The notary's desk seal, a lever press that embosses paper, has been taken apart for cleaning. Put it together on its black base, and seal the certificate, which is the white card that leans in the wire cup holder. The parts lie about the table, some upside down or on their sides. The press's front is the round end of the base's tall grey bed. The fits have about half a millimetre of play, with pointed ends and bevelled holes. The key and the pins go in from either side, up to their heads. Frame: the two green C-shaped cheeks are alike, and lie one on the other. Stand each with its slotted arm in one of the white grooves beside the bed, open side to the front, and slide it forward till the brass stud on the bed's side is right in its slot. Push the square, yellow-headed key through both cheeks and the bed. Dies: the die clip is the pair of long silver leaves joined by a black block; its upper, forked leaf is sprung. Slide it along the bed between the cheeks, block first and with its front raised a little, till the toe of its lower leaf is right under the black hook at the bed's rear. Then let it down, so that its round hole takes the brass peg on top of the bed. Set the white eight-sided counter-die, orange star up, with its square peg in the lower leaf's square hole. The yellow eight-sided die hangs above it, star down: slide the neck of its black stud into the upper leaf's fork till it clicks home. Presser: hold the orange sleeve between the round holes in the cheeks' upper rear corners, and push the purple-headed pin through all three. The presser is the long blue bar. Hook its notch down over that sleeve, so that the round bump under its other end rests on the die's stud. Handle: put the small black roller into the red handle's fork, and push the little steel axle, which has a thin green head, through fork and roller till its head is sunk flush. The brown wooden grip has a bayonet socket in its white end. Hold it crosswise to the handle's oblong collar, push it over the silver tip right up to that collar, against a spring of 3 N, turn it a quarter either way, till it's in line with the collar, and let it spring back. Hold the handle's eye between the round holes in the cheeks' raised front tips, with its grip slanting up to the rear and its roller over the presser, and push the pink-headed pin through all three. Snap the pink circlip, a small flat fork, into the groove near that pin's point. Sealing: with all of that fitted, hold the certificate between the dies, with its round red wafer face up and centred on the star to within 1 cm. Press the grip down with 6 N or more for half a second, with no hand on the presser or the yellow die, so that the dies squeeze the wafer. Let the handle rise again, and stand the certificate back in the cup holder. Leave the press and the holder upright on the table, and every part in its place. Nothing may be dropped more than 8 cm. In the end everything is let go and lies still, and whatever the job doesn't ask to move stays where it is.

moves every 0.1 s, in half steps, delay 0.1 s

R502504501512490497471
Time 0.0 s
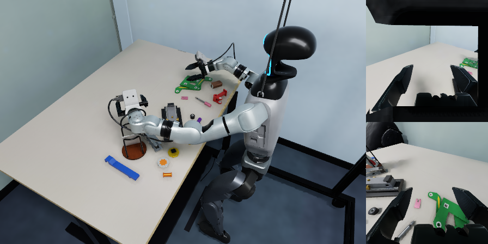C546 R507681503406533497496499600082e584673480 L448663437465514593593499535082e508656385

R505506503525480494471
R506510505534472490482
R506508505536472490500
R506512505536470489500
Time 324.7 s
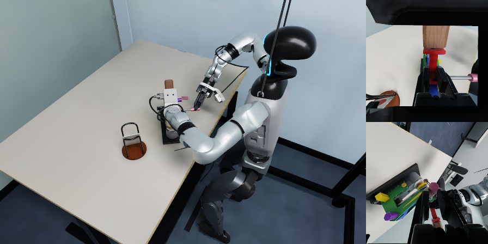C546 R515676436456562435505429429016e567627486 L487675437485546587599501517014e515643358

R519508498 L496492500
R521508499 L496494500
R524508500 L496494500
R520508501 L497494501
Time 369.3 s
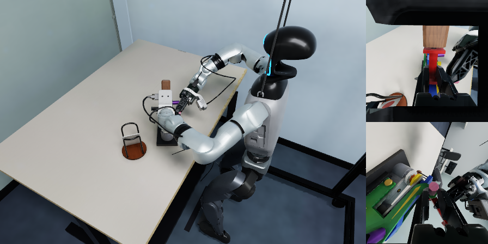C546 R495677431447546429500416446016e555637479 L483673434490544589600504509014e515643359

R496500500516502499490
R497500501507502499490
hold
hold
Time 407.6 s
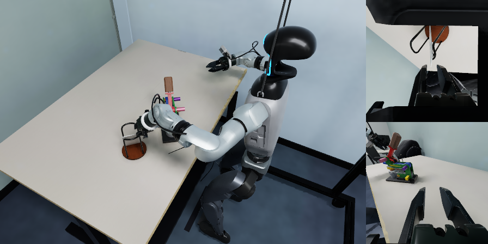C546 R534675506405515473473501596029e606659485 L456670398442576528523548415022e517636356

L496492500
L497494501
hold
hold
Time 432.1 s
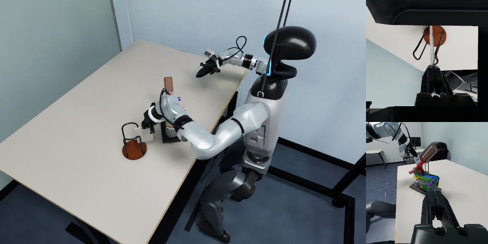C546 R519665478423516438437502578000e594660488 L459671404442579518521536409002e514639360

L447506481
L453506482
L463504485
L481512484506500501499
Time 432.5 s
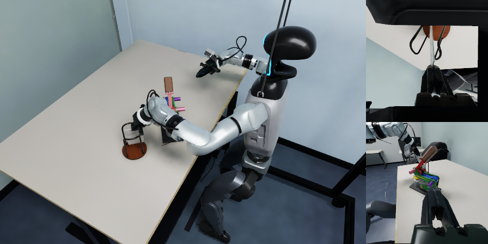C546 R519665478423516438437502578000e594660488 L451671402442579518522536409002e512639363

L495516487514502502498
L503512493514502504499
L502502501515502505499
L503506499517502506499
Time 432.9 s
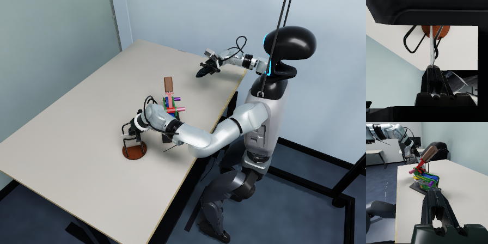C546 R519665478423516438437502578000e594660488 L449674399441578522521541411002e513640361

L504508495517502506499
L503506499512502503499
L502506501
L500508500
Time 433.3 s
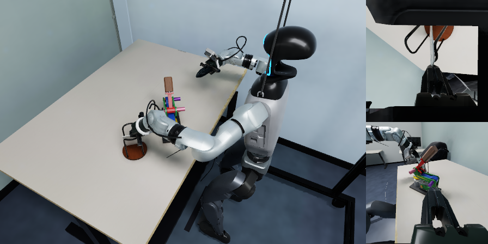C546 R519665478423516438437502578000e594660488 L450676399440574529519549415002e515640359

L502510501
L500508500
L500506500
L501506498
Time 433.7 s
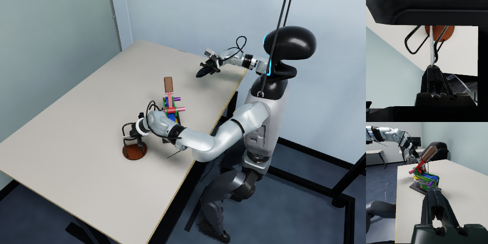C546 R519665478423516438437502578000e594660488 L450676399440574530519550415002e515640359

L501504498
L501504498
hold
hold
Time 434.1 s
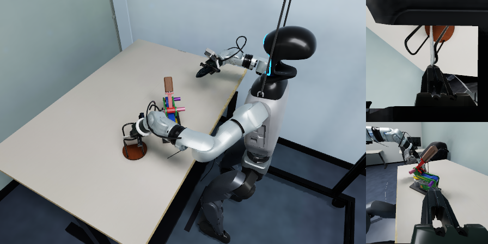C546 R519665478423516438437502578000e594660488 L450677399440574530519550415002e515641359

R500500500500500500540 L501502498499498502516
R500500500500500500540 L501502498499498502516
R500500500500500500540 L501500498500500500512
R500500500500500500540
R500500500499500502528
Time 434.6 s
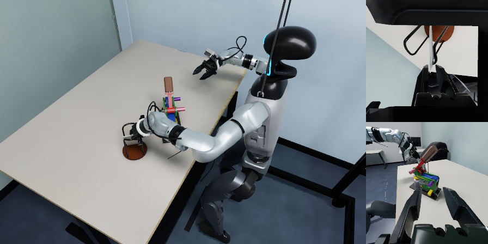C546 R519665478423516438437502578050e594660488 L450677399440574530519550415016e515641358

R500500500499500502514
L499496502
hold
hold
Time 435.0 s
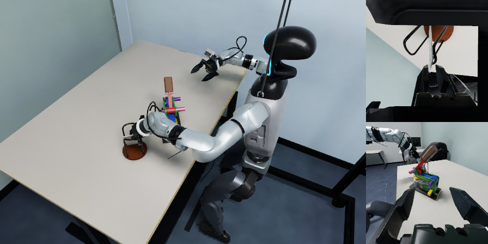C546 R519665478423515438437502578070e594660488 L450677399440574530519549415016e515641358

hold
L507492499
L513482495
L524470491
L532466493502498496500
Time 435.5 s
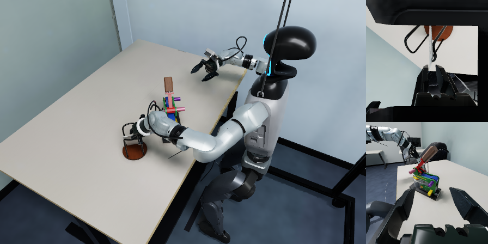C546 R519665478423515438437502578070e594660488 L451675398439574529519550415016e516639357

L534476503511494485500
L533488515522490473500
L530498521527486466500
L528498520530484465500
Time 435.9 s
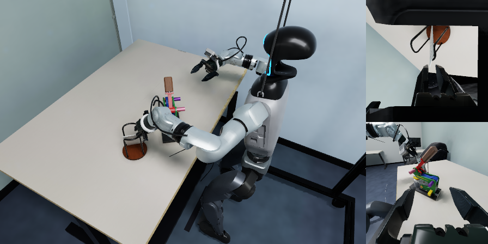C546 R519665478423515438437502578070e594660488 L456671398445577532527553420016e518636355

L527500522530484465500
L527500522530484465500
L527502522530484465500
L527498522530484465500
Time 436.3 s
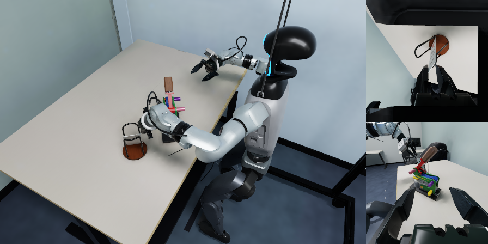C546 R519665478423515438437502578070e594660488 L461670401456580541545559433016e518636355

L528500520531484464500
L527500522531486464500
L527502522531486464500
L527500522531486464500
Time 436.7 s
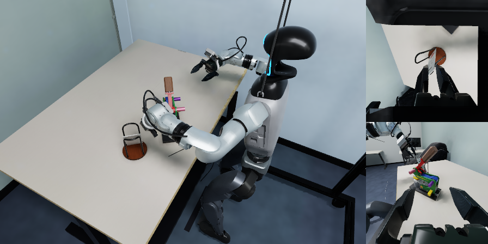C546 R519665478423515438437502578070e594660488 L465670404468580551562559448016e518637355

L528500520529484463500
L527498522528484465500
L527498522528484465500
L529498523530486465500
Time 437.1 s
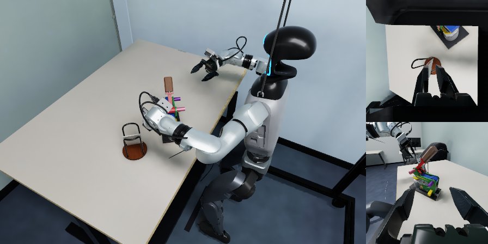C546 R519665478423515438437502578070e594660488 L469670407478576561578552464016e518637355

L527496522530486465500
L527494522530486465500
L525494521530486465500
L525494521530484465500
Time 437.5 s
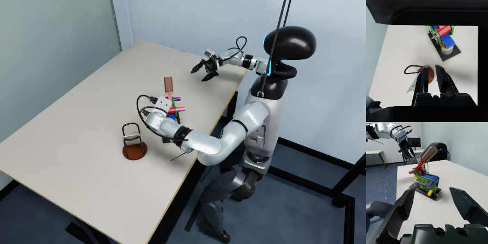C546 R519665478423515438437502578070e594660488 L474670411487568572590539480016e519638354

L525492521530484465500
L525492521530484465500
L524492520528486469500
L520492518525488472500
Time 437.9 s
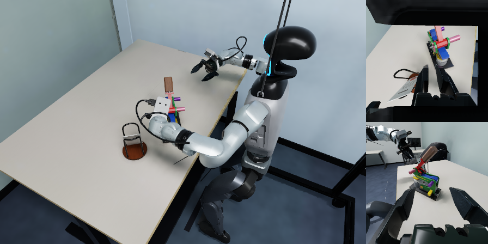C546 R519665478423515438437502578070e594660488 L478670414491557582597523494016e520639353

L517492515522492477500
L515494514519492478500
L516496512518492480500
L517494515518492480500
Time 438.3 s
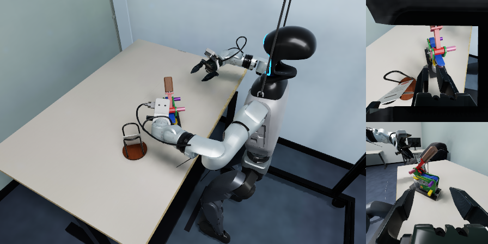C546 R519665478423515438437502578070e594660488 L481669416493548587600509502016e521639352

L515496511515494483500
L509494509509496491500
L505498503
hold
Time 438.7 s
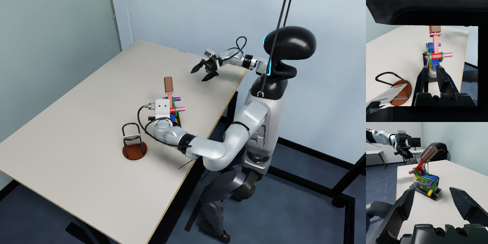C546 R519665478423515438437502578070e594660488 L483669418493542590600501507016e522640351

Le501510498
Le500510500
hold
hold
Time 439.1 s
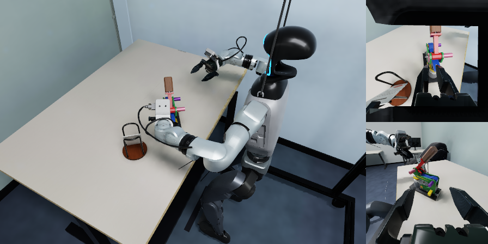C546 R519665478423515438437502578070e594660488 L483669418493542591600501508016e523640351

hold
hold
hold
hold
hold
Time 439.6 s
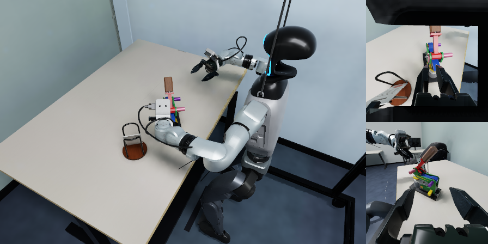C546 R519665478423515438437502578070e594660488 L483669418493542590600501507016e523640351

hold
hold
hold
hold
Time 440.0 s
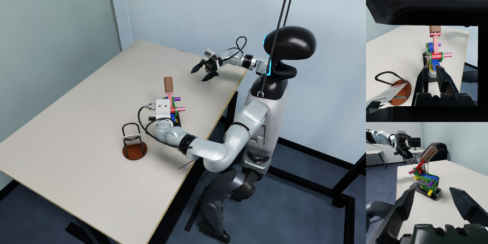C546 R519665478423515438437502578070e594660488 L483669418493542590600501507016e523641351

hold
hold
hold
hold
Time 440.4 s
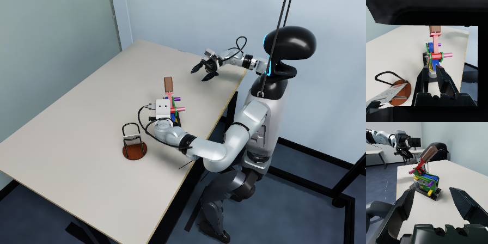C546 R519665478423515438437502578070e594660488 L483669418493542591600501507016e523641351

done
